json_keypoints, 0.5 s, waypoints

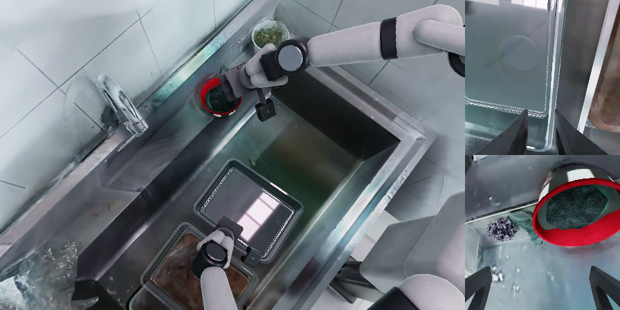R 564 -75 352, 44 -16 -88, 34 94 0, 82. L 350 230 126, 9 -20 -98, -13 97 -21, 22. Camera 291 272 1086, 20 -23 -95, -75 -66 0
{"right": {"points": [511.2, -56.0, 458.4, 546.2, -123.1, 352.3, 581.4, -27.2, 352.4]}, "left": {"points": [338.9, 254.3, 242.6, 347.2, 250.8, 121.1, 352.5, 209.8, 130.0]}}

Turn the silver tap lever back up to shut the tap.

{"right": {"points": [511.7, -55.7, 458.3, 546.0, -123.7, 352.2, 582.0, -27.1, 352.1]}, "left": {"points": [348.8, 266.3, 292.2, 386.1, 251.2, 175.9, 400.2, 203.8, 199.4]}}
